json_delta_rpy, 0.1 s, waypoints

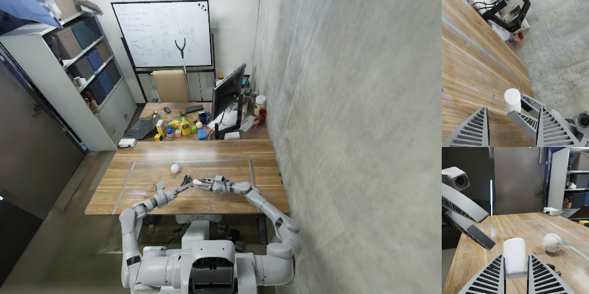R 574 142 158, 29 93 -22, 96 -30 1, 32. L 536 208 185, 63 -71 -31, -16 -51 84, 71. Camera -113 -42 1262, 68 2 -73, 0 -100 -3

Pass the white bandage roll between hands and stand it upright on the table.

{"right": {"position": {"x": -0.3, "y": 0.4, "z": 2.6}, "rotation": {"roll": 0.6, "pitch": -0.1, "yaw": -0.2}, "grip": 0.17}, "left": {"position": {"x": 1.3, "y": 2.4, "z": 0.4}, "rotation": {"roll": -0.3, "pitch": -0.1, "yaw": 0.1}}}
